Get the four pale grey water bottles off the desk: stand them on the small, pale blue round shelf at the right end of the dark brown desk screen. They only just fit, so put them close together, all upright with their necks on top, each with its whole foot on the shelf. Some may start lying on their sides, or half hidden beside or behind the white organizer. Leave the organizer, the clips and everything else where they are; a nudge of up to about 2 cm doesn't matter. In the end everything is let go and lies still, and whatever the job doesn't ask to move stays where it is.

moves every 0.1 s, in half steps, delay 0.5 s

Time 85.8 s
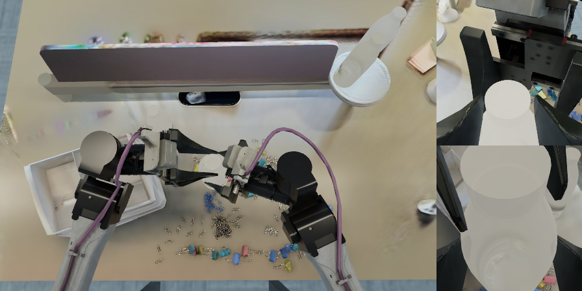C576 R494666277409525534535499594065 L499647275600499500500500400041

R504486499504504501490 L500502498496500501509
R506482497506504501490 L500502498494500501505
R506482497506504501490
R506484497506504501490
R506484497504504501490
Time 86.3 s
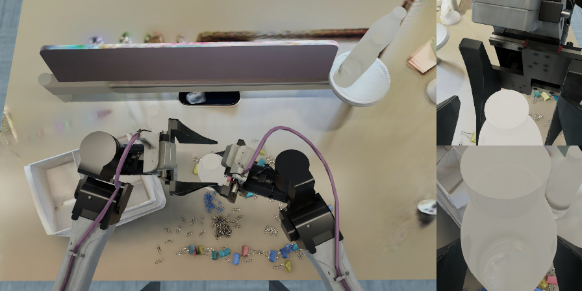C576 R494668277409525532533500594065 L499646275600499500500503400081

R505486495 L488502500
R505486493 L474500501
R503488493 L449502497
R501490494 L420504499
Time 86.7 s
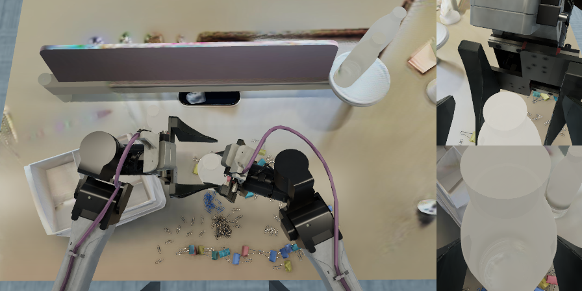C576 R494668277409525532533500594065 L499646275600499500500502400087

R501494496 L420512499496500501500
L422518496490496502500
R498504500 L423522492484492503500
R512504508498504500490 L428522493481482506500
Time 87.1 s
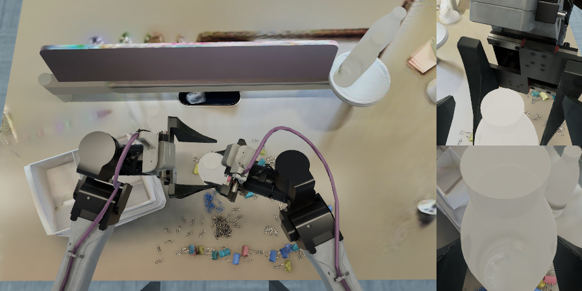C576 R494668278409525534535499594065 L498646275600499500500502400087

R525504514498510500490 L433520492477474508500
R551502525498520500490 L450518495485472509500
R576496535498528502490 L458520504494472509500
R587492543498534502490 L464526513494474509500
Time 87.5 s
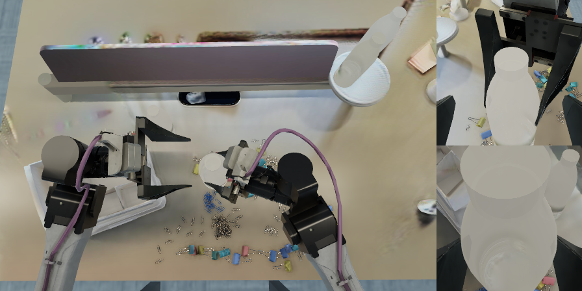C576 R494666277409524534535498594065 L484644275600499504504503400087

R594490544498536502490 L466534516491476508500
R591496538496536503490 L466536516491476508500
R592500536494536503490 L466536512489476508500
R568502528496528503490 L474530513491482508500
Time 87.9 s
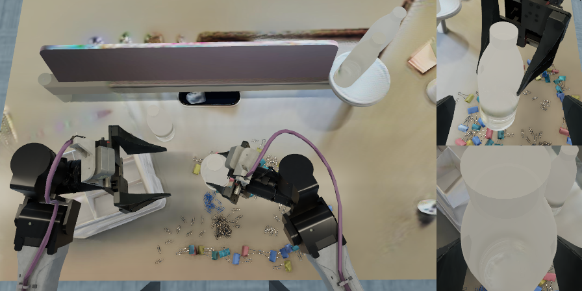C576 R497667278410525537538499592065 L474643270599504515515491402087

R572500527496528503490 L476528511493484507500
R578500526496530503490 L474530511491482508500
R595500527497536505490 L469530508491480508500
R605498529499540504490 L467528506492480510500
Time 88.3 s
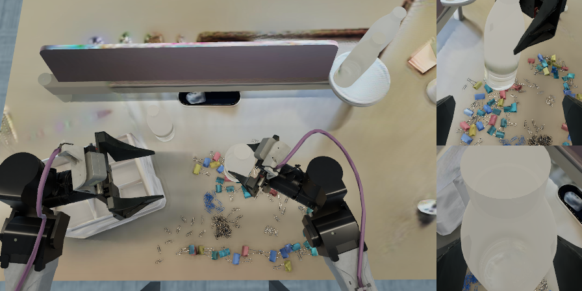C576 R509666283417524551552499585065 L471644270597507524525489404087

R606500525497540505490 L467530506490482510500
R602502524497540507490 L467532508490482510500
R600504524497540507490 L467526510494480509500
R602506524495540507490 L466520504494480509500
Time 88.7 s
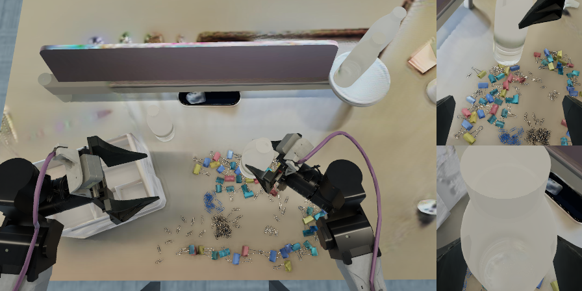C576 R521666286426524563565502576065 L467645269594512533534486407087

R602506522496540509490 L467522500494482509500
R602504526498540509490 L468528502492482510500
R602502526498540511490 L467532506490482510500
R600502526500540510490 L467534506488482510500
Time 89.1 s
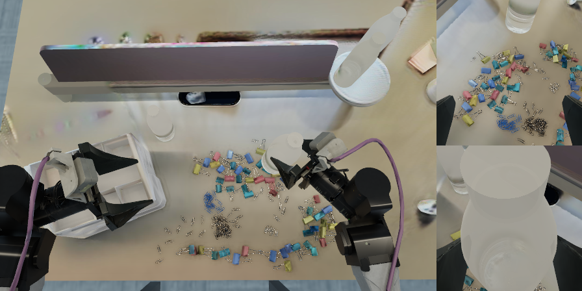C576 R537666289439522576578503562065 L463646267590518540542482411087

R602504526498540511490 L465532507490482510500
R604504525498540513490 L466528504492482510500
R602504526500540512490 L466524502494482509500
R604506525501540514490 L465524500492482510500
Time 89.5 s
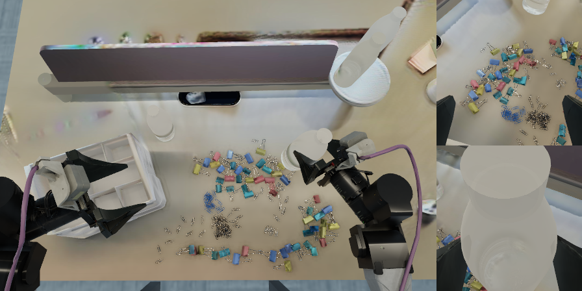C576 R549667291451522585587506549065 L460645265586521546549483415087

R606510523499540514490 L465530500488482510500
R606512521499540514490 L466532504488482510500
R608514521501540514490 L464528505492480510500
R612520520501540516490 L464522501494480509500
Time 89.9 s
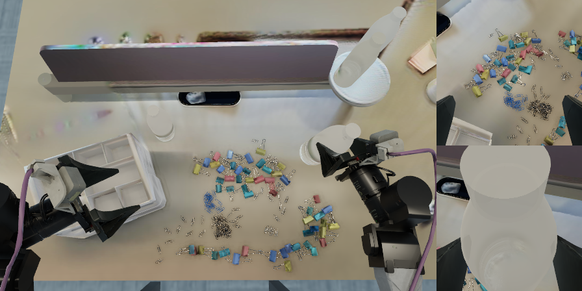C576 R563667294467520592594510532065 L456648264581527551557480420087

R610524520499540516490 L465522496492482510500
R612528522499540518490 L465530496487482508500
R613532526500540520490 L462534501485480509500
R607538529500538520490 L462532503488482510500
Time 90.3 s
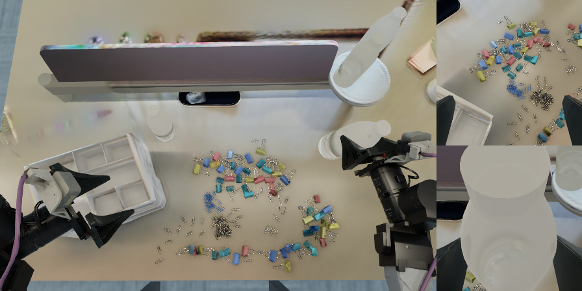C576 R579665297484515598598516513065 L451649262575533557565479427087

R608546535500538524490 L463528497488482510500
R609544541503538526490 L460524495490480510500
R599540539505534526490 L463518499492482510500
R601534542509534527490 L463518497492482510500
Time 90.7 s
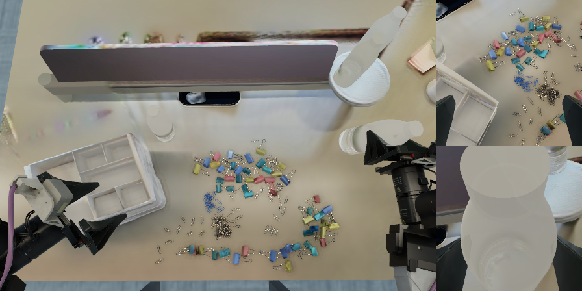C576 R593662297501509600598521497065 L447649259569537562572480433087

R604522546515534528490 L460520495490482510500
R591514542515530526490 L465518498492484510500
R597508541519530527490 L463516497494482511500
R602500544526532528490 L460516493492480512500
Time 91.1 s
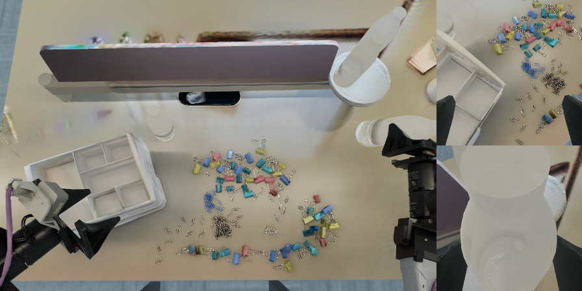C576 R607664300516506598594531483065 L443652256561544566578480441087

R591496538523528524490 L462516495492482510500
R596502537523530526490 L460518493490482510500
R601506542527530527490 L458520492490480510500
R588504536527526523490 L465518496492484510500
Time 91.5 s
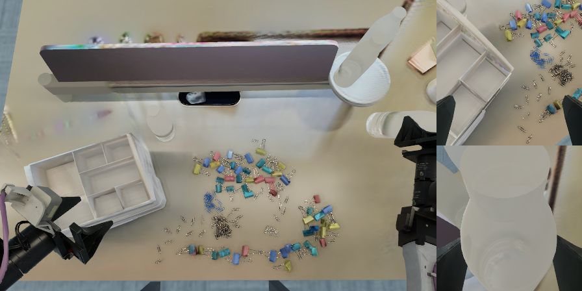C576 R617669305527504596588541474065 L439653254555549568583480448087

R589512542527526525490 L462516493492482510500
R591512552531526527490 L457520490488480510500
R576506545528522521490 L464518494492482510500
R570514550531522525490 L462514495492482510500
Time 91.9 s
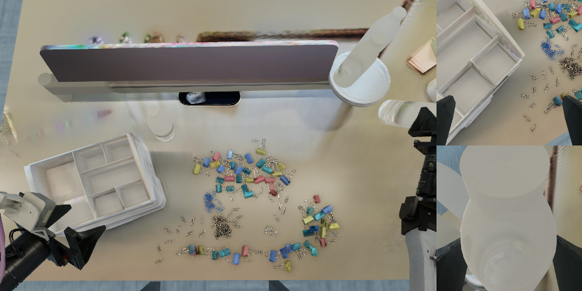C576 R628669310539496592578554469065 L434654251546555570588482456087

R568516561535522526490 L459518489490480510500
R559510552532518520490 L464518494489482508500
R549526556533516522490 L460518493489482508500
R539532568537516524490 L457520488488478510500
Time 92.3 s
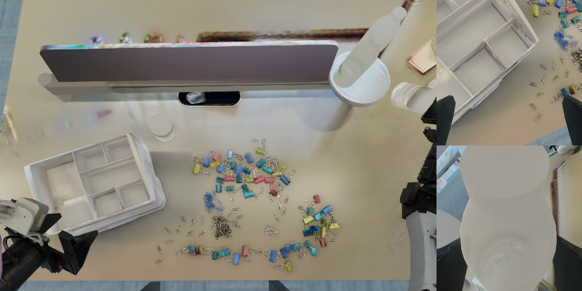C576 R638670317548489587570565469065 L429656248538559571592485464087

R526536576539514523490 L452520484486476511500
R512548575533510522490 L450518481486474513500
R509540549522508518490 L460514491492480510500
R507534539517508513490 L462514493491480508500
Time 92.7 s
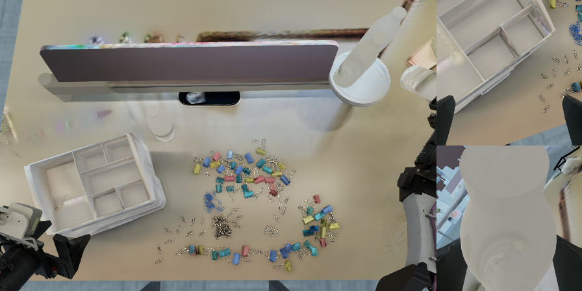C576 R644672324556482581562573474065 L426656245530563572595488471087

R508518533516508509490 L464516491489480508500
R510514531516508509490 L463518489487480506500
R505524529512506508490 L466514492489482506500
R503534528508504509490 L470512493491484506500
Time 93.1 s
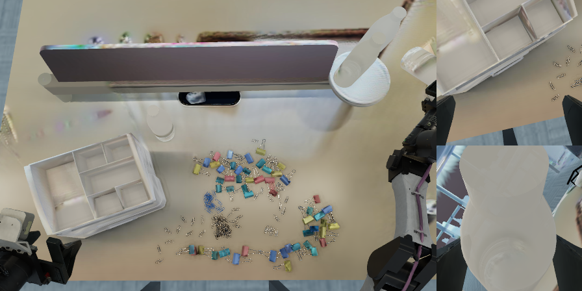C576 R647678337562475574554582483065 L420658241519569570598492481087

R501540528503504507490 L475512497493486505500
R502538524503504507490 L475512497493488505500
R504532520503504506490 L477512496493488503500
R507526515505504505490 L479512498493490503500
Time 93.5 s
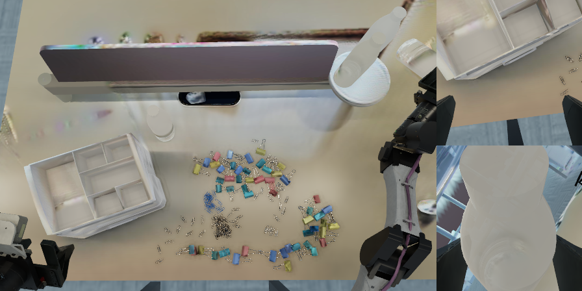C576 R646679342564471571552584487065 L416659238511572569599496489087

R506524513505504505490 L482512499494490503500
R505526513505504505490 L482512499494490503500
R504528511503502506490 L482512499492490501500
R504528509 L484514501492492500500
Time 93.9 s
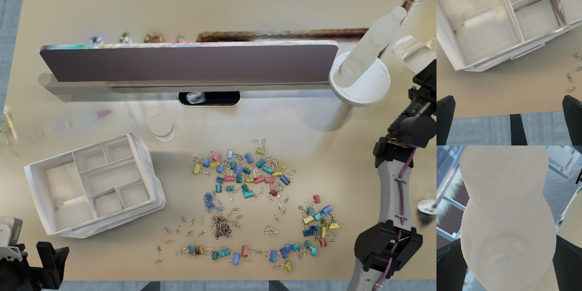C576 R644682346565472571551585487065 L413659236506573568600498494087

R505526507 L487514506494494499500
R509524506 L489514508494494499500
R509522504 L492514510494496499500
R509524504 L492514510494496499500
